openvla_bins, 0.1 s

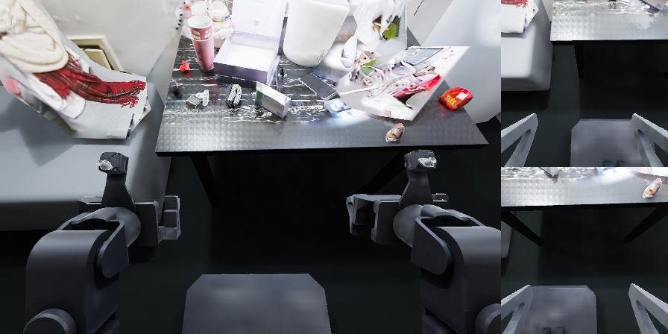R 234 66 410, 0 -17 99, 100 -1 0, 99. L -187 68 408, -1 -18 98, 100 -1 1, 99. Base. Camera 614, 0 -50 -87

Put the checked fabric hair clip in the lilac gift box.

128 128 128 128 128 128 253 128 128 128 128 128 128 252 132 127 128
